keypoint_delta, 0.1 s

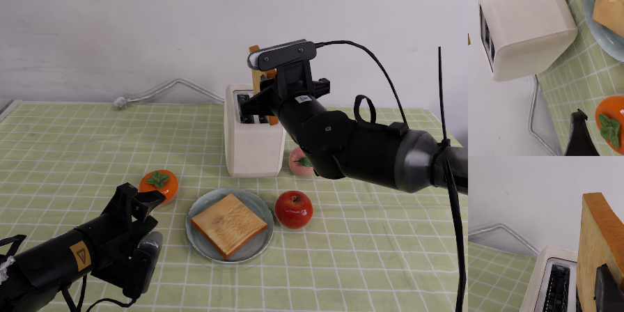R 69 245 464, -20 15 97, 96 -16 22, 15. L -124 385 286, 44 42 79, -32 90 -29, 44. Camera 532, 1 68 74, 100 -2 0

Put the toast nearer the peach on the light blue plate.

R503502443463508481443490490 L500500500499504499502496501
